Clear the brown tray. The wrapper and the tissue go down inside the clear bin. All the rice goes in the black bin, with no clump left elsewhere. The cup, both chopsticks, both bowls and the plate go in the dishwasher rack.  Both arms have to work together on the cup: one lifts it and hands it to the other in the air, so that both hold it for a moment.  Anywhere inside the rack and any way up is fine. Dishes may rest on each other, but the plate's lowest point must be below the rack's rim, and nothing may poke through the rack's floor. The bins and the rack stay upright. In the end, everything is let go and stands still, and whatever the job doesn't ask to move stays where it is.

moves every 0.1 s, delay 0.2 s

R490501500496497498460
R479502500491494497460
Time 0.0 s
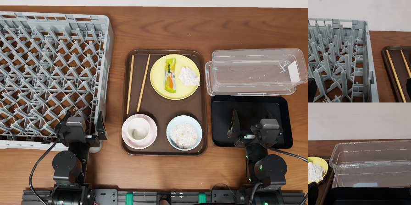C571 R570682303504513599600501496092 L449687304501517598600492500092

R461500500483489494460
R451490500481487491478
R447486502480487490490
R448488503479488491500
R446488505479489492500
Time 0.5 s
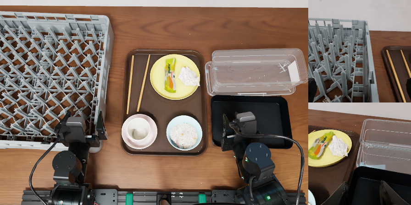C571 R551688301485543589598493520031 L449687304501517598600492500092

R442487505479487493500
R438487505479486494500
R435490504478485495500
R430489503477483497500
R428491502475481497500
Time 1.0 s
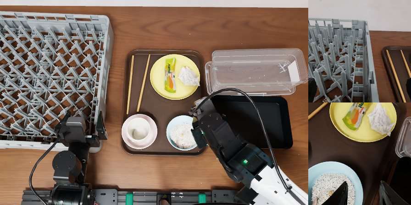C571 R528691301482578560589487544031 L449687304501517598600492500092

R426492501474480498500
R424493500474480498500
R435493498479482500500
R446493498484484501500
R467491497491489503500
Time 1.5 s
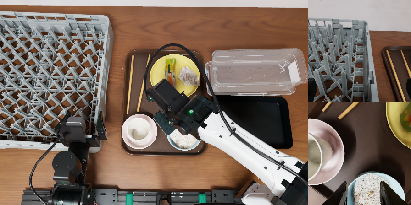C571 R503692302484596521577499564031 L449687304501517598600492500092

R478491499497493504500
R488492498500495504500
R490493499501496503500
R491494499501496502500
R492494499501497502500
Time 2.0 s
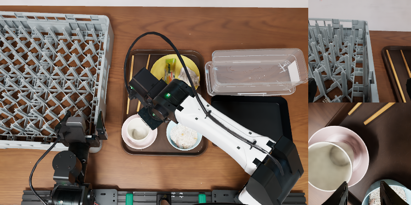C571 R497691301482598511572505569031 L449687304501517598600492500092

R493494500501497502500
R496497500
R498499501
hold
hold
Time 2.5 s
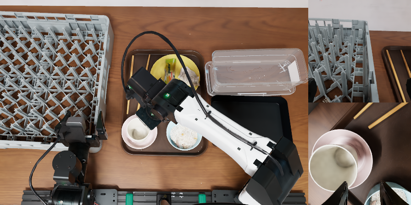C571 R495689301479597512570506571031 L449687304501517598600492500092

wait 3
R499506499
R497512499
R495526497
R497542494498501498500
R502544492496502496500
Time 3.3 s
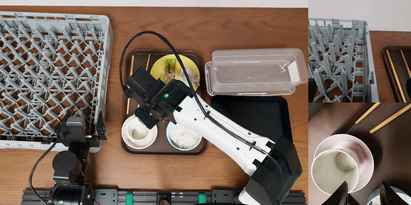C571 R493690302476596514569506572031 L449687304501517598600492500092

R505537493496502496500
R505524495498502497500
R505518496499502498500
R505515496498502498500
R506514496498503498500
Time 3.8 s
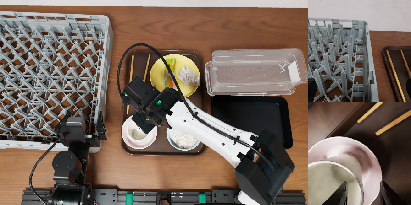C571 R491701301477597513568507573031 L449687304501517598600492500092

R507512496498503498500
R507510496498502498500
R507509496498502498500
R506508496499502498500
R506509496499502498469
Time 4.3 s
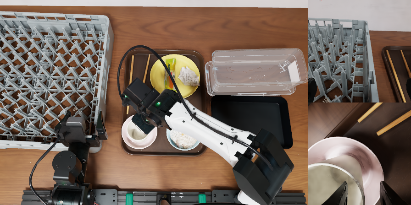C571 R491703301478597512569507572031 L449687304501517598600492500092

R505506497499502498469
R503503499500501499491
R502502499500501499494
R502497499500500499494
R502492499500500499494
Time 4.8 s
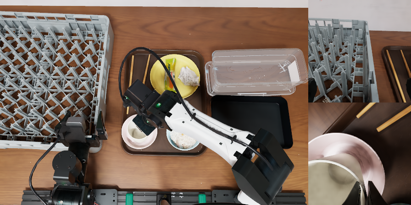C571 R492704300479597511570507571007 L449687304501517598600492500092

R502477499
R500461500
R500445509500500505494
R499432518500500511494
R508441525493500518494 L509495498498505501500
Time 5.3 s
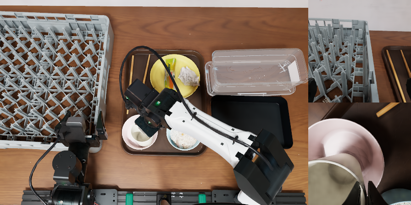C571 R495699297485599506570506571007 L449687304501517598600492500092

R515452530487500525494 L517490495495510502500
R519461528482498529494 L535475490492520505500
R517466524480496531494 L549457487492529506500
R507473518483494528494 L559453485492534507500
R500479514487493525494 L563457484491536507500
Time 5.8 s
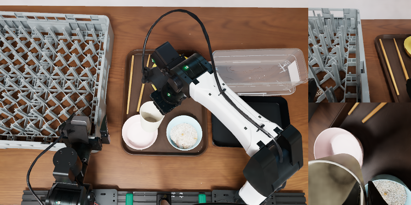C571 R506684309464593489572535560007 L457685301515531594599494486092

R494481508495494519494 L565464482491537507500
R491482505500494514494 L565467481491536507500
R492483503502496510494 L554473484493530505500
R494485504502497507494 L543477487495523503500
R496488504502498506494 L525482492499514501500
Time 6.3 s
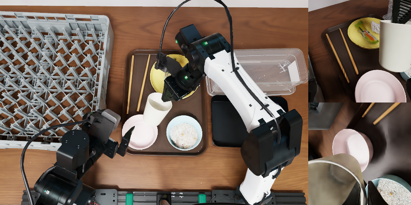C571 R507681312450583477563554557007 L481675294550551570583497444092

R496488505502499505494 L514485496501508499500
R498491504502499504494 L507486498503505498500
R499494503 L505487498502504498500
R500498501 L505487499502503499500
L504487499503503499500
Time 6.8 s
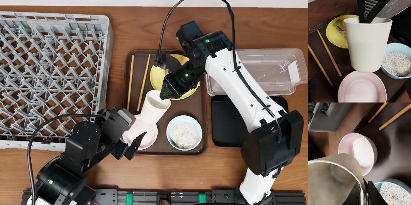C571 R506678313446581477559555559007 L486674293556554563577496436092

L503489500502502499500
L502494499
L502497500
hold
hold
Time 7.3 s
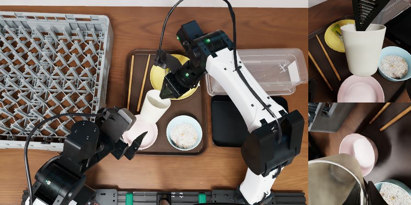C571 R506678313446581477558556559007 L487670293558552563575497434092

hold
hold
L504503504
L508507508
L517517517499499500500
L523529524497497500500
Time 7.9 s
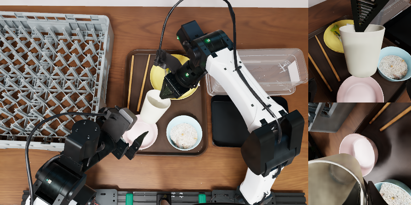C571 R506678313446581477559556559007 L489670294559552562574497433092

L524542528495496502500
L521548529493494503500
L513539522494494503500
L507531515495495502500
L499520507497495501500
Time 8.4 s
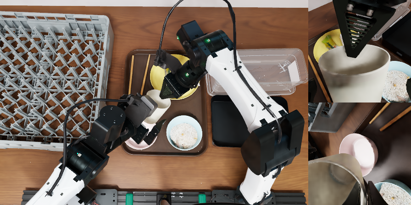C571 R506678313446581477559556559007 L502679305560552561572496431092

L496515502497496501500
L494513499498496501500
L494512499498496501500
L494512499498496501500
L494513499497497501500
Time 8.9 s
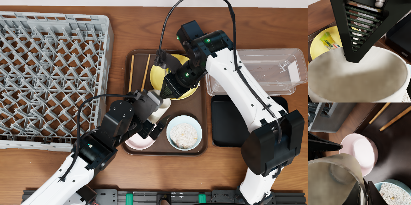C571 R506678313446581477559556559007 L503681307559552561573496432092

L495509499498497501464
L497505500499498500464
L498502500500499500483
L499502499499500500487
L499502499499500500487
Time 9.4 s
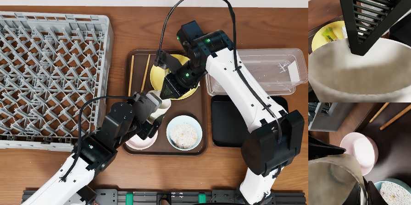C571 R506678312446581477559556559007 L502683307557554562575496434069

L499502499499500500487
hold
L499501499
L499502499
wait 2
L499501500
L500501500
hold
R500500500500500500520
R500500500500500500520
R500500500500500500514
L502494503
L502493503503500499490
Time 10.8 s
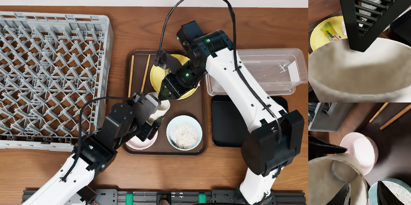C571 R506678312446581477559556558026 L501686306556556561576495435069

L502494503
R502495502 L502495502
R504490504 L501496501
R509478510 L501497501
R513470514 L501497501
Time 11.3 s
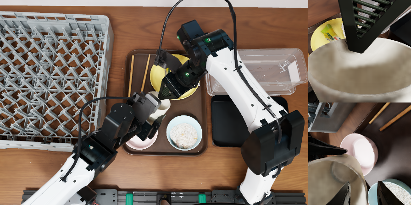C571 R506676313446581478559556558026 L501685307557555562576495435069

R520486526504504495532 L493496501499499501490
R525505535508510490532 L485496500497498502490
R530530536508516482515 L465491500492495503490
R532544536509521478500 L449481503491492503490
R535554530506525474500 L440474503490491503490
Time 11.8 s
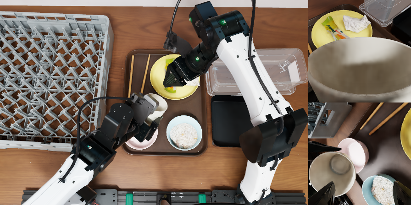C571 R513671325449585490567547557057 L495688305551563559579494439069

R538552526506528472500 L439474501489493503490
R540545528509529472500 L438478501488494504490
R541544528510529472500 L439481501488496504490
R536536521508525476500 L438485501488496505490
R529531514505520480500 L437489502488497505490
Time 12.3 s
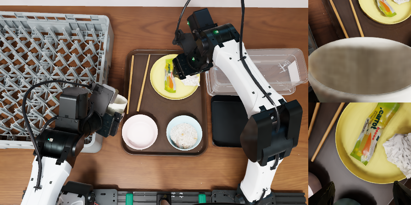C571 R524693341477596514592517535057 L464682305531581550592489462069

R519523505501513486500 L435490502489497506490
R511519498499507490500 L433492503489497507490
R506513494498503493500 L431495502488496508490
R503511493498501495500 L428498501486495509490
R501510493498500496500 L426502499484493510490
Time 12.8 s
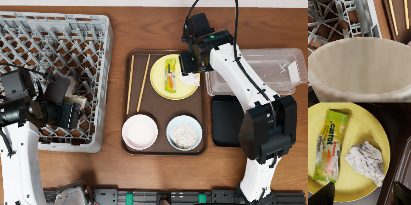C571 R531698347493597522598503519057 L435680304519593532597488479069

R501510493498500496500 L424505498483492510490
R500508495498500497500 L426507496483492510490
R500505497 L428508495483492510490
R501504498 L445505494486494508490
R501502498 L459503494490495506490
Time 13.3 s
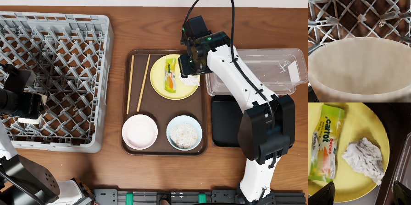C571 R531700346496598521598500519057 L405683305505599512600496495069

L478500494494498503490
L488499495497499502490
L495499496
L497499497
L497499497
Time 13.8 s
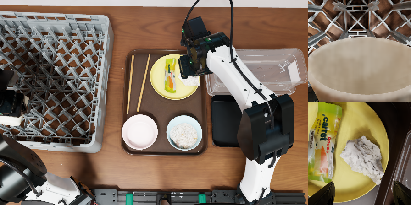C571 R531701345497598520598499518057 L396684305498600504600502499069

L498499497
L498499498
hold
hold
hold
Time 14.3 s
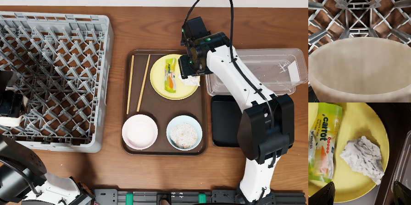C571 R531701345497598520598499518057 L395683304498600503600502499069

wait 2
R500504502 L499505500500500499506
R500507503 L498510500
R499519507500501501500 L497521500500499499500
R500529510500502500500 L497532500
R501536510 L502533496498499497500
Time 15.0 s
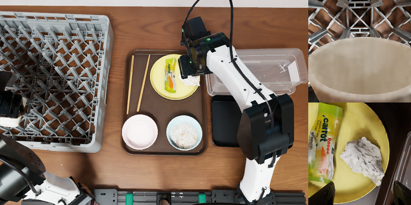C571 R531702347497598522598499518057 L393685305497600504600503499070

R502537509498503500500 L505528495497499497500
R502528507 L505520496498500498500
R503520505 L505515497
R503512504 L505512496
R503509504 L505510497
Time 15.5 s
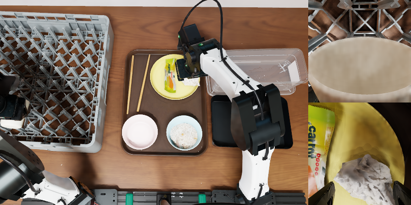C571 R529715349497598520599499517057 L393693304498600503600502500070

R503508503 L505509497
R503508502 L505508497
R503506502 L505508497499500498519
R504504502 L505508497499500498519
R504503502 L504506498499500499511
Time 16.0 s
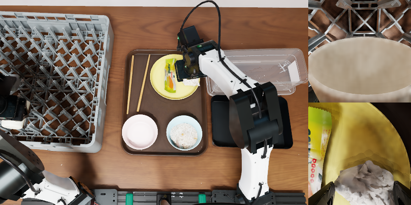C571 R529717350497598520599500517057 L393694304498600503600502500077

R504503502 L503503499
R503503502 L502501500
R502503501
R503502501
R502501501
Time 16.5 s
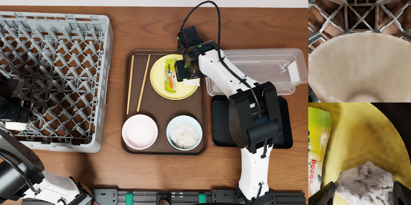C571 R529718350497598520599500517057 L394695303499600502600501500087

R502500501500500500495 L500493501
R500500501500500500495 L500486500
R500500501501500500492 L499467501
R500500501501500500492 L497448504
R500499500500500500492 L513445504505502503495
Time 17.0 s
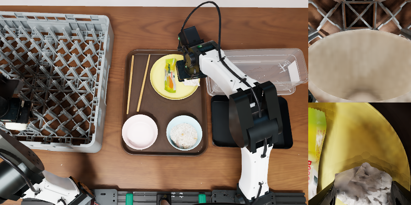C571 R530718350497598521599500516050 L395693302502600499600498500087

R500499499500500500492 L532452501506505504495
R500498500500500500492 L556466494506509504492
R500499500500500500492 L570475491508511505492
R500492499500499500492 L577487486507511504492
R500486499500500500492 L576492485506510503492
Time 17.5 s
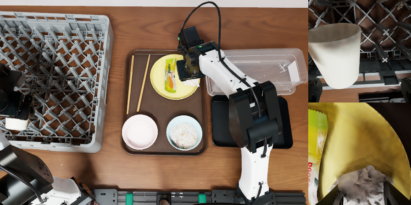C571 R530718350497598521599500516036 L410677301498600504599502489077

R500467501500500500492 L574495486506509503492
R499448504502500501492 L573496485505507504492
R496425512506499502492 L572497485505506504492
R496410513508499503492 L570497485506504505492
R508405514510499504495 L567503485506503505492
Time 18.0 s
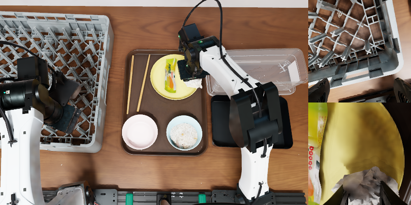C571 R531711347500599512599498516028 L445676294497599512593507465062

R521408512511499504495 L565509487507502505492
R545431509510498503506 L562519488507501504492
R561452507510497503500 L560526489507501504492
R570475503507496502500 L556537489506501505492
R571492498505494501500 L553542490506502506492
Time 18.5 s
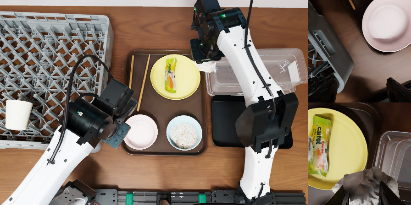C571 R544685351499598518599499513028 L477681288497598520584513448048

R559505497504493501500 L545540492506501506492
R548511496504492501500 L539535494506502506492
R529505497504492501500 L526524497506500504492
R516498497505492501500 L516516499505500503495
R504489500506493501500 L505506502504498503500
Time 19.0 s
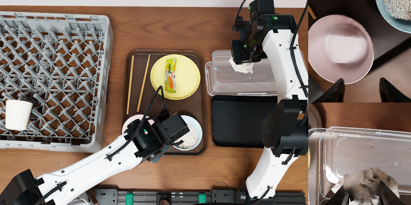C571 R572693350498599517599500512028 L499698283495597525577520440033

R498485500505494501500 L501502503503498502500
R496482501506495501500 L499499504503498502500
R497481501506497501500 L499498503503499501500
R497481501506497501500 L499498503503499501500
R497481501506498501500 L499498503503499501500
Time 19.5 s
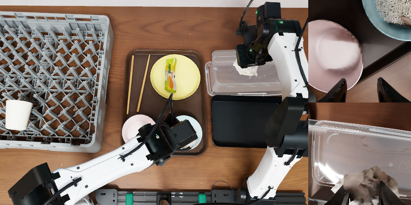C571 R573695350497598517599500516028 L500700283494596526578521441031

R498485501505498501500 L500498503
R498492501 L500499502
hold
R500502500
R500502500
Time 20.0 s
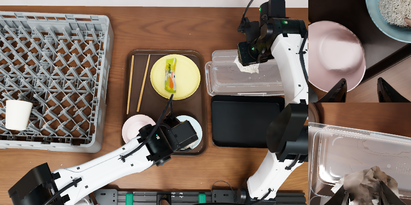C571 R573690350496597523598500518028 L500700284492596528578523442031

R500502500
R500502500
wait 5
R500507500 L501505501
R500513501 L501511502
R500527502 L499526504
R500537502 L495539504
R500544499 L491537503498501504500
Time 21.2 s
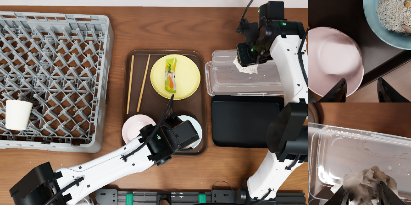C571 R573693351496597524598500518028 L502703285496595530579522442031

R500546497496499500500 L488529502497501504500
R500540497496499500500 L490517503498501503500
R500534497495499500500 L491513502
R500525497496500500500 L492510501
R500519498 L492508501
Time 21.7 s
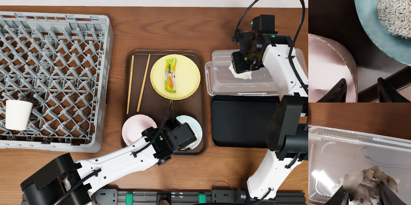C571 R573707351496597524598500519028 L502713286494595530578523442031

R500515498 L492506501
R500513498 L493505500
R500511499 L493504500
R500511498 L493504500
R500511498497500500522 L493504500499500501495
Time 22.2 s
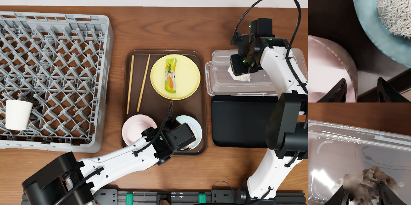C571 R573708351496597524598500519028 L501714286494595530578523442031

R500510499498500500522 L495504500499500501495
R500506499499500500512 L497502500499500500492
R500502500 L499500500499500500492
R500493500 L500500499499500500492
R500486500 L501500499500500500492
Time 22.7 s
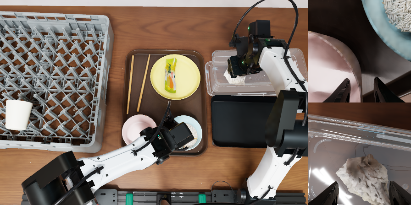C571 R573711351496597522598500519049 L500715286492595529577524442021

R500465501 L501493499500500500492
R500444506 L500487499500500500494
R487430511506501499509 L500469501500500499495
R473427510508503499509 L503450505502500497495
R449444505509506499500 L493434516504498493495
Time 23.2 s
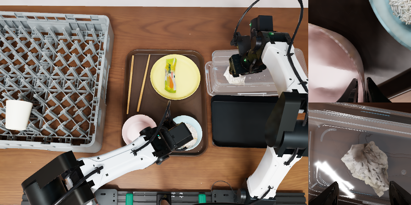C571 R572702349495599516598502518054 L497714285487596526576526441006

R429458501509508499500 L479430525505496493500
R421471496508512500500 L465431528505496494500
R422476495508515500500 L462434528504497495500
R428488497509517500500 L460435528504499496506
R432500500509518500500 L459436528504500497500
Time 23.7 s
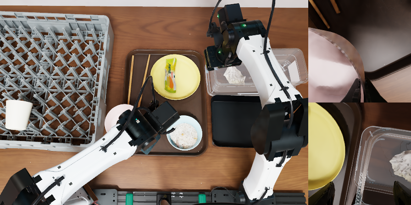C571 R543694347497598518599501516058 L484691292488596524582524448004

R443516500507517500500 L454441528504500497500
R453530499504517499500 L450446529505501497500
R471528499503514498500 L445457530504501498500
R484522498502512498500 L442465530504503498500
R495509500502508498500 L439478531502503499500
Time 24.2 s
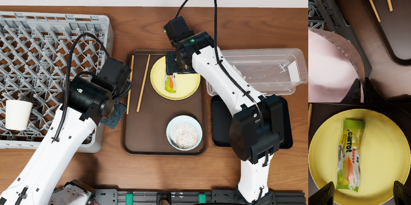C571 R517701347499597526600501503058 L461671304487596524588523458004

R500501501502506498500 L438488531501504500500
R501499501502504498500 L438493532501504500500
R500499501502502498500 L438492535503504500500
L438493536503504500500
L438496537504503500500
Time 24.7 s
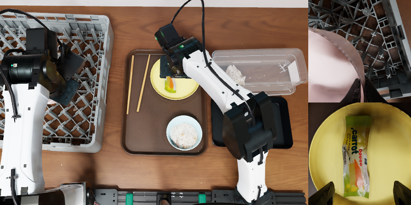C571 R516704347501596526600500496058 L432668316486596522591522464004

L438502537504502500500
L438506536504501500500
L438511535503500500500
L438513536503500500500
L444512533504500500500
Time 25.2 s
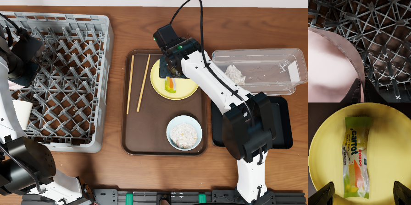C571 R516703347503596528600499495058 L403673330485597521593521469004

L451510530504500500500
L466503523505500501500
L477498518504500501500
L490493513504501500500
L496491510504501500500
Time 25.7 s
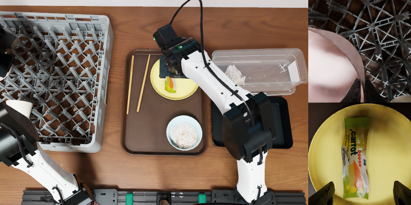C571 R516703347503596528600499495058 L384681339485597521594521472004

L500492506503501500500
L500492505503501500500
L500492505
L500492505
L500494504
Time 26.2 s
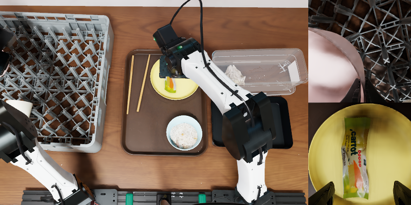C571 R516703347503596528600499495058 L382681340485596522593521471004

L501497502
hold
hold
hold
hold
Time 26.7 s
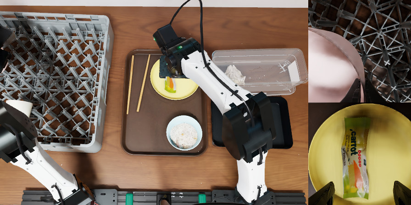C571 R516703347503596528600499495058 L383679341485596524593522471004

R499506501 L499506500500500500490
R498513503 L498512500
R496530504499501500500 L497526500
R496543505 L499539497
R497541503497501499500 L501536494
R499532502497501499500 L503525493
R499517502 L502513495
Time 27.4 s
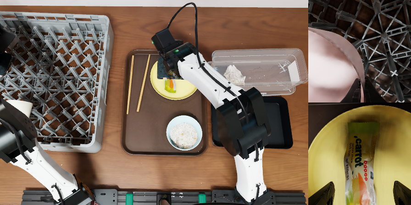C571 R514715350502596528600499495058 L381690343485596524593522471004

R499509502 L503510493
R500506500 L504509492
R501505500 L504509492
R501505499 L504509492497499499498
R501504499 L504509492497499499498
